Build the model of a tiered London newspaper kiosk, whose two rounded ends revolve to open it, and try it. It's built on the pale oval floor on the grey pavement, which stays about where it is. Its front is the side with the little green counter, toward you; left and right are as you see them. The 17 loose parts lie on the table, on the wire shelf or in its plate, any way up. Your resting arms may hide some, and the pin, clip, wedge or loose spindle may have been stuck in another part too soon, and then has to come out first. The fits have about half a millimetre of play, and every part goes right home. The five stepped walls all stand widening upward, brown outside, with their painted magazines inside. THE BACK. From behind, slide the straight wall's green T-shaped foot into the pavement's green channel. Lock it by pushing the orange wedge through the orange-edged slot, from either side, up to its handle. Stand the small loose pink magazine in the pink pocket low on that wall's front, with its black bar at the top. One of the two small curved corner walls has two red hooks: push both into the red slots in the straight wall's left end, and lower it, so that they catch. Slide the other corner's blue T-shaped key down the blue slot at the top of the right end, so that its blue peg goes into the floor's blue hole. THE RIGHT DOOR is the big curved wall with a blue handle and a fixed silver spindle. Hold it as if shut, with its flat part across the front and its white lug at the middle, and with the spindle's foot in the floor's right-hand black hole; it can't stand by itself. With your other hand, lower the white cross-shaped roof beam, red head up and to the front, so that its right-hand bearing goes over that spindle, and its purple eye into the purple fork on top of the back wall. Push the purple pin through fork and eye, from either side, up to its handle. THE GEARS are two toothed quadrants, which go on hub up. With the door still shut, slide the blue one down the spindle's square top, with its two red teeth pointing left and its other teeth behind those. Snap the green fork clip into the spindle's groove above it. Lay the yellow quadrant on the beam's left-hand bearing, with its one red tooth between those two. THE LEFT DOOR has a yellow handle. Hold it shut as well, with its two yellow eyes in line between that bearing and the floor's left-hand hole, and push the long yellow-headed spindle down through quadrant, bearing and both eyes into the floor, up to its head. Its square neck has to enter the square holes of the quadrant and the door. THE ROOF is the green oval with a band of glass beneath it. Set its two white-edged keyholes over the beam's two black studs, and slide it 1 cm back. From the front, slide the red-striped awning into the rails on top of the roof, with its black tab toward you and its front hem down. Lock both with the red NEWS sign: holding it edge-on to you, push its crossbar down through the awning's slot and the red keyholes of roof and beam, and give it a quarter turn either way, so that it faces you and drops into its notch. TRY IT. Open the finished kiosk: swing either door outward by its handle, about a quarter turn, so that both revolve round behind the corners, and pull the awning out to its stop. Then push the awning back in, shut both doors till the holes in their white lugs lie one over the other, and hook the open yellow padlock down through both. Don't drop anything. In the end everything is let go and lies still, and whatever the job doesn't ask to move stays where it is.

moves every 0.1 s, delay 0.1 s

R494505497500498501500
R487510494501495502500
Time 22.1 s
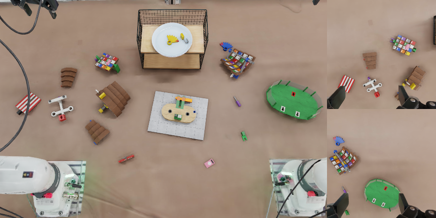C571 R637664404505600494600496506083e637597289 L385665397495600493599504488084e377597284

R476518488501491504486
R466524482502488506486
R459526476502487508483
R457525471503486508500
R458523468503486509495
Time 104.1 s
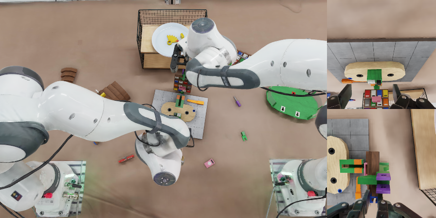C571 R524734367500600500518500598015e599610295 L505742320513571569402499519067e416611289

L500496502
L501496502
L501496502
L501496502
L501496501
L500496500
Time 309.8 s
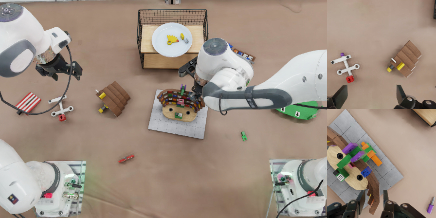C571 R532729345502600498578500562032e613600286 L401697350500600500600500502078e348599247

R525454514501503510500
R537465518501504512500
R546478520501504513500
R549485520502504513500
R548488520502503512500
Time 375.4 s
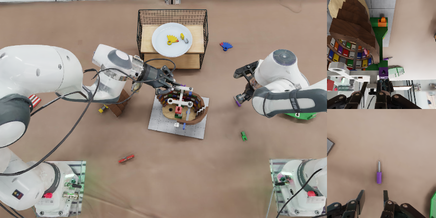C571 R584744345498600500590502544032e629595278 L509719351584552483519501598014e402605292

R499502510501497498500
R498502509
R498503506
R498504503
R499503501
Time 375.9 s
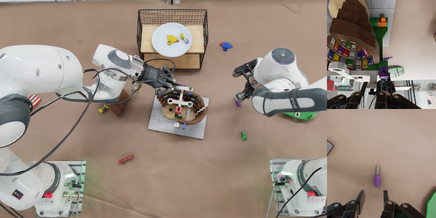C571 R583744348500600501588500547032e629595278 L509719351584552483519501598014e402605292

R499502500
hold
hold
R500498499
R501498498
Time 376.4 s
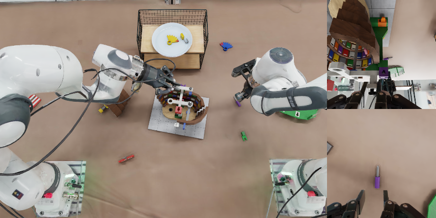C571 R583745348500600500588500547032e628596280 L509719351584552483519501598014e401605292

R500498498
R500498498
R501498498
R501498499
R501498499
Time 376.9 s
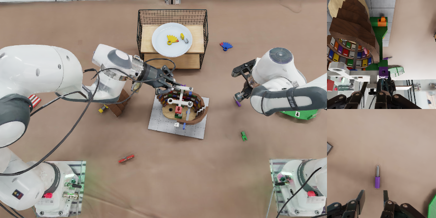C571 R583745348500600500589500546032e628596281 L509719351584552483519500598014e401605292

R501498499
R501498499
R501498499
R501498499
R501498499
R501503498
R500509498500501501500
R500518497501501501500
R500527497502501502500
R499533497
R498537497
R497535499
R497531500
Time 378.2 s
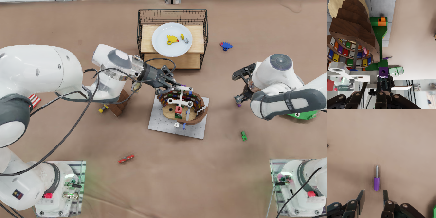C571 R584751347499600502589500546032e626597284 L509719351584552483519500598014e401605292

R497528501
R497526503
R497524504
R497523504
R497520505
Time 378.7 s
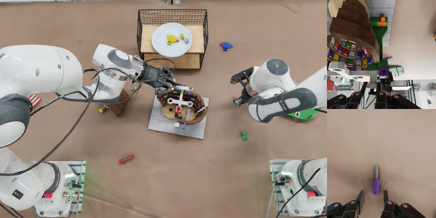C571 R584758346498600502589500546032e623599290 L509719351584552483519500598014e401605292

R497518505
R497515506
R497513506
R497511506
R497511506
